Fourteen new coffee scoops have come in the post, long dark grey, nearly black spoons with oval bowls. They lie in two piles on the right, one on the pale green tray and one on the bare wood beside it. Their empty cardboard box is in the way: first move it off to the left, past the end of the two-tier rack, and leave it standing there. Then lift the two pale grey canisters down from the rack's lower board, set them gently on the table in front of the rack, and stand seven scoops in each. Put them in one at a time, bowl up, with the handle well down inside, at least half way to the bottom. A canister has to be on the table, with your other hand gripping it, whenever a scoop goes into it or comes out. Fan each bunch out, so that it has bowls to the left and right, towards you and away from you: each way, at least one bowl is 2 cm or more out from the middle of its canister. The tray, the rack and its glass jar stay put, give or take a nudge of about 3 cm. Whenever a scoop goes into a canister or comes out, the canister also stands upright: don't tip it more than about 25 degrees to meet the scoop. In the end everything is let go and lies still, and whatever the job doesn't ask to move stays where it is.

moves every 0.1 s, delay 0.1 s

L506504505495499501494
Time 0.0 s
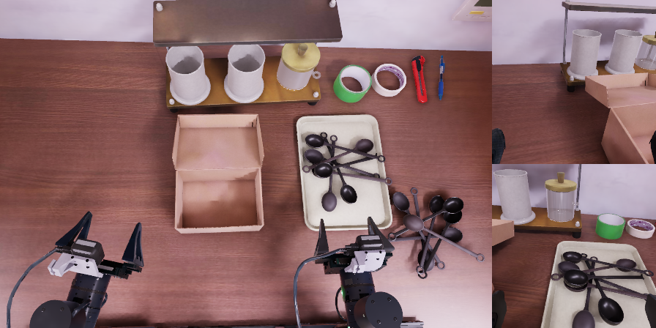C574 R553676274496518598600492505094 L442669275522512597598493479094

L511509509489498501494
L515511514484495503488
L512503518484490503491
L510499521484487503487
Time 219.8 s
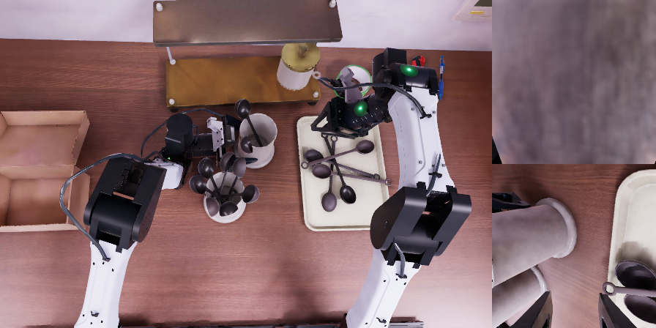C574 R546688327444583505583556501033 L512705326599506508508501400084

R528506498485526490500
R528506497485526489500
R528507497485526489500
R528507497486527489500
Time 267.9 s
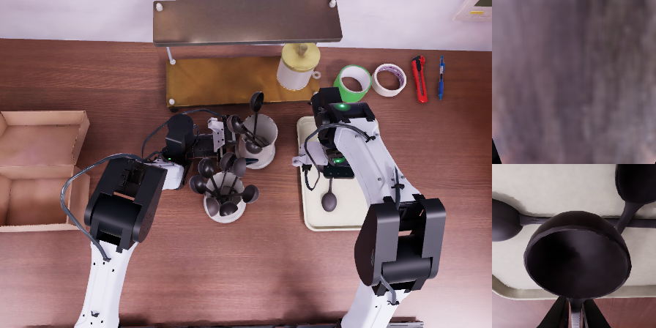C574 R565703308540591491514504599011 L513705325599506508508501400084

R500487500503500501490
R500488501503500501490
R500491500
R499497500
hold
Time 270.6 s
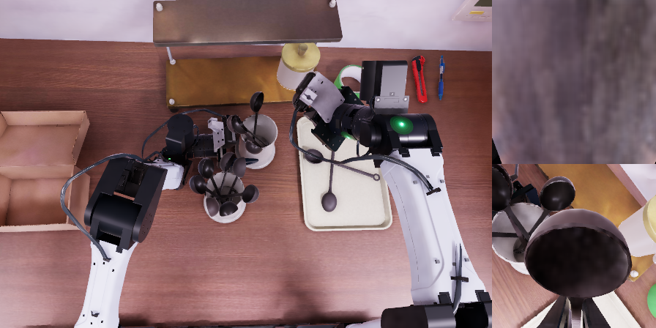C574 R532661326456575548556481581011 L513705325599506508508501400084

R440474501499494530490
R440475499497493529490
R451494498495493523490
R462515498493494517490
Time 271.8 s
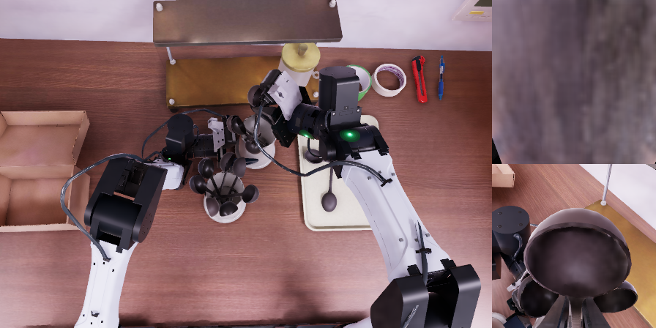C574 R508666330428552546553498585011 L513705325599506508508501400084

R496544497493499498490
R495541496493499498490
R495537496494499498490
R495534497494499498490
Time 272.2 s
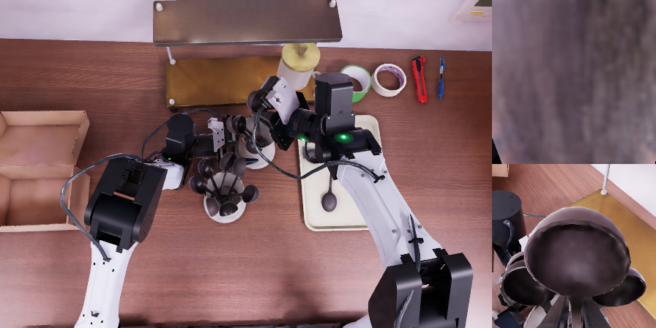C574 R508672330429554545553499585011 L513705325599506508508501400084

R495533497495499498490
R496533497495499498490
R496533497495499498490
R496532497495499498490
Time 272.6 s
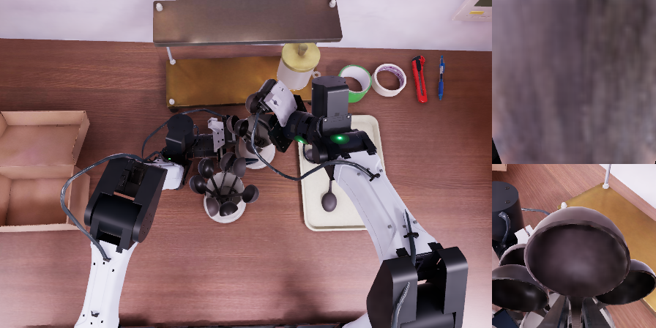C574 R508676330429555544553500585011 L513705325599506508508501400084

R496529497495499498490
R496526496496499499490
R496524496496499499490
R496524496496499499490
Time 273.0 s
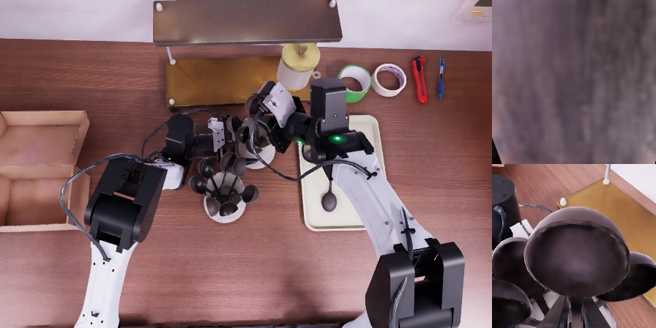C574 R508678330430556544553500585011 L513705325599506508508501400084

R496522496496499499490
R496522496496499499490
R496519496496499499490
R497512497497499499490
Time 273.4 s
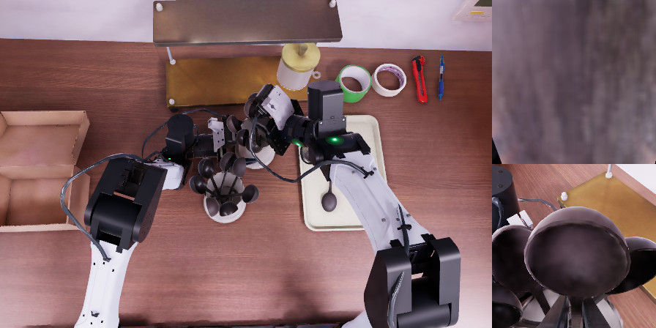C574 R508681329430557543553502585011 L513705325599506508508501400084

R497505499
R498504499
R498503499
hold
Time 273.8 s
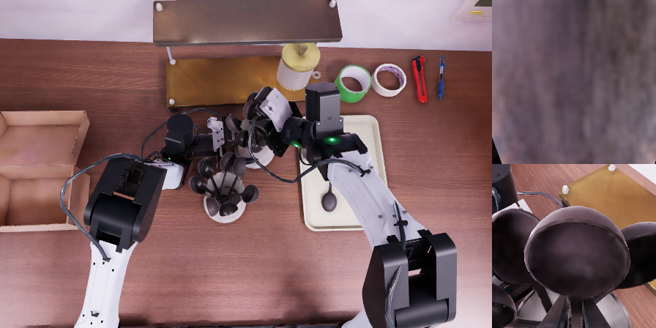C574 R507683329430558542553502585011 L512705326599506508508500400084

hold
hold
R499499499500500501531
R499499500500500501531
R500498500500500501521
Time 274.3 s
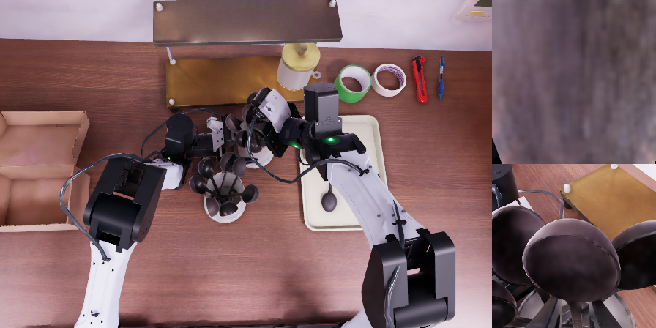C574 R507684329430559541552503585030 L512705326599506508508501400084

R503498502
R503497502
R503498502
R511491498
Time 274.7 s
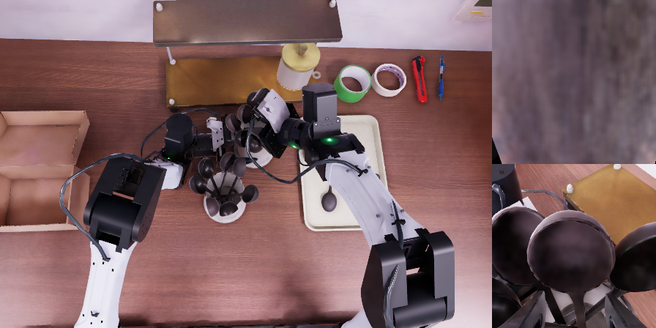C574 R506684328430558540552503585041 L512705326599506509508501400084

R518485493
R524478488
R528469486503500500500
R532463486506499498500
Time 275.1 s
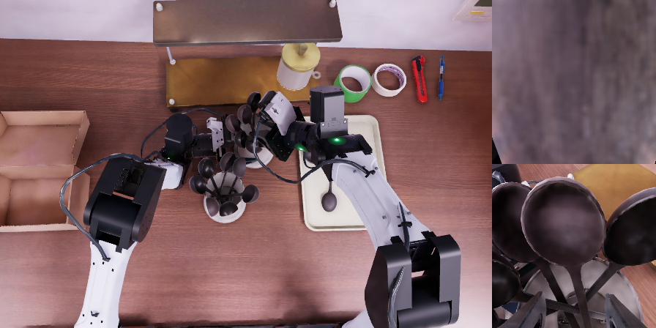C574 R511684326430561538553508584041 L512705326599506508508501400084

R535464485506499496500
R540478490504500490500
R542489497503500485500
R533490505506500486500
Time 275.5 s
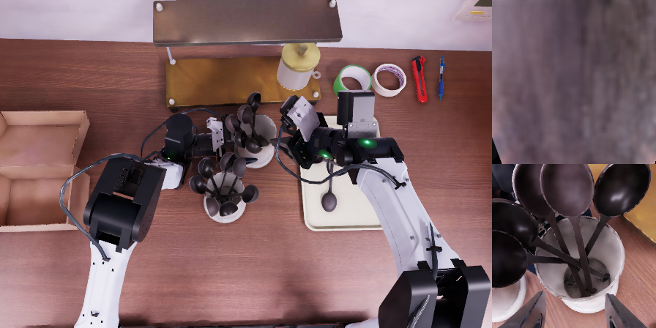C574 R523680318434568534555511583041 L512705326599506508508501400084

R535494509506500482500
R540502506502500479500
R546507507500500475493
R548512509499499473493
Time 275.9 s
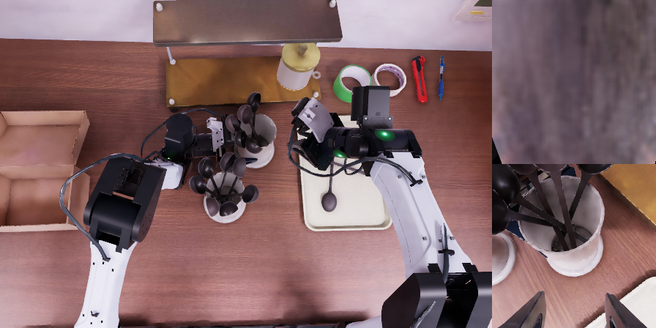C574 R533681318446578531556505583038 L512705326599506508508501400084

R545514507498497472494
R544513507498496472500
R541512506497495472500
R540512505496495472500
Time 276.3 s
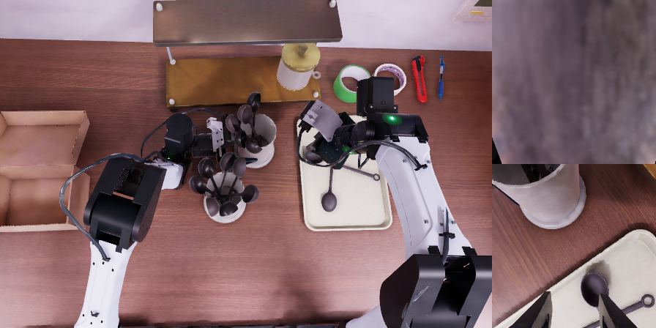C574 R542686317463590523554500584033 L512705326599506508508501400084

R536512504495494472500
R533511503494493473500
R530510503494492473500
R525510503493490474500
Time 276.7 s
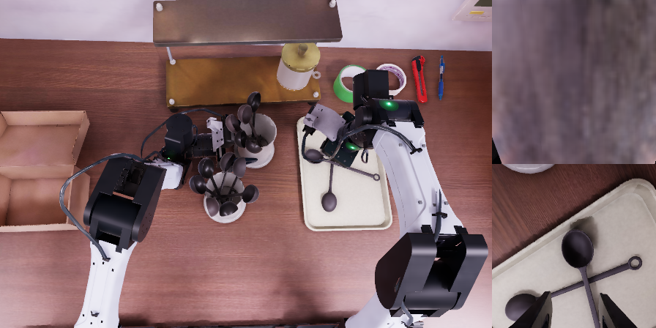C574 R553693317488599511549497587033 L512705326599506508508501400084

R520509503493489474500
R519508503493489475500
R516503503495491481500
R515501503496492483500
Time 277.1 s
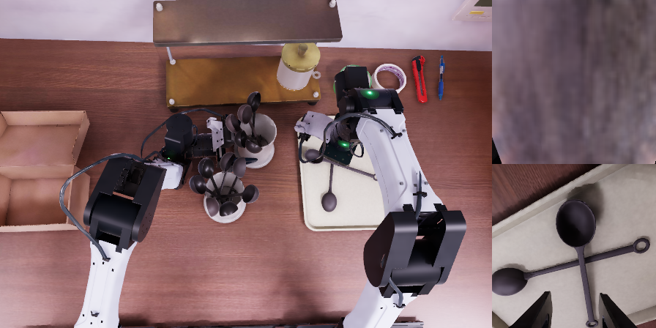C574 R556698316507600499540498592033 L512705326599506508508501400084

R513500503496492484500
R511501503496492484500
R509500503497493487500
R510500503496493487500
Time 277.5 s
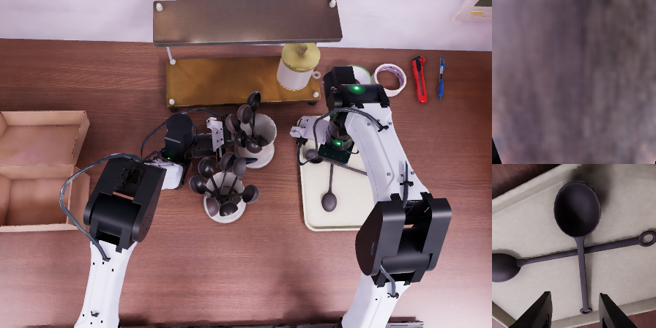C574 R558700316518598494535500594033 L512705326599506508508501400084

R510499503495492486500
R509500503496492487500
R507498503498493490500
R507494503500495493500
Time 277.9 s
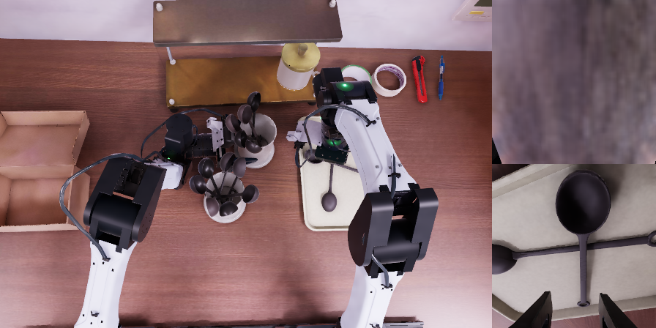C574 R559702315526596489531502595033 L512705326599506508508501400084

R507492504501496495500
R505493504501497495500
R505493504501497496500
R504493504501497496500
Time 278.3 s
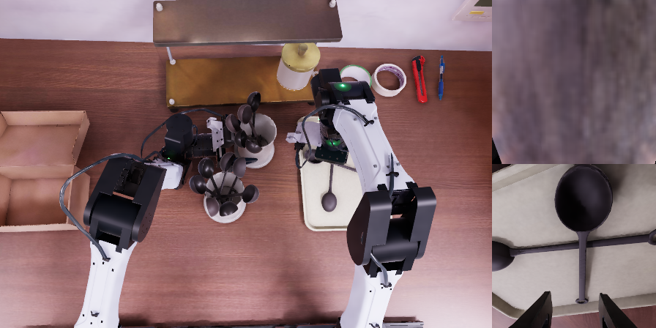C574 R559702315528595489530502595033 L512705326599506508508501400084

R503495502500497497500
R502497501
R501498501
hold
